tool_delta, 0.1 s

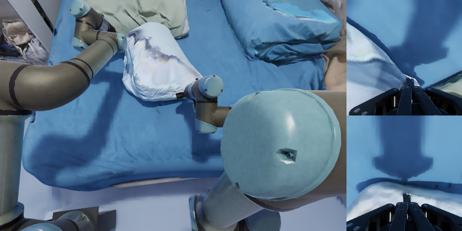R 105 697 466, -17 87 46, -94 -1 -34, 0. L -246 703 811, 35 85 39, -79 5 61, 0. Camera 759, 6 89 44, 100 -7 0

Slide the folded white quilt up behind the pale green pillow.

R500500500500500500501 L498498505500500501500
